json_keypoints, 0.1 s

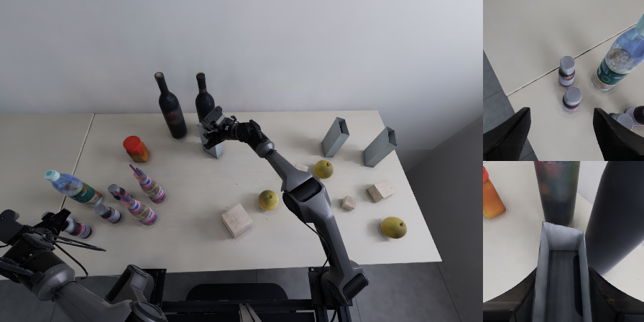R 517 107 151, 45 62 -64, 81 -59 0, 39. L 124 515 237, 34 55 -76, 85 -52 0, 64. Camera -3 9 861, 48 -3 -88, -1 -100 2
{"right": {"points": [462.8, 32.3, 227.7, 493.2, 123.9, 150.6, 540.8, 89.3, 150.7]}, "left": {"points": [83.8, 448.4, 328.1, 160.4, 492.6, 236.7, 88.4, 536.7, 236.7]}}

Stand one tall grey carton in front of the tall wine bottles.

{"right": {"points": [463.6, 31.7, 225.9, 481.8, 131.9, 148.7, 553.0, 80.8, 149.0]}, "left": {"points": [83.7, 448.4, 328.1, 160.7, 492.4, 236.7, 88.1, 537.0, 236.7]}}
